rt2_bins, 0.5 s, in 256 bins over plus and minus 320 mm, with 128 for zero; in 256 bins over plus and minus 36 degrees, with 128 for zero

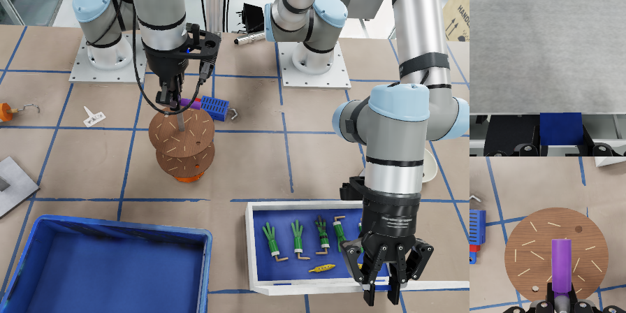R 444 -77 290, 0 0 -100, 98 -17 0, 15. L 833 273 299, 76 2 -64, -1 100 1, 37. Camera 878 10 813, -50 6 -86, 2 100 6

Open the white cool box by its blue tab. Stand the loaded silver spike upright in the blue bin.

0 128 128 128 128 128 128 255 128 128 128 128 129 128 95
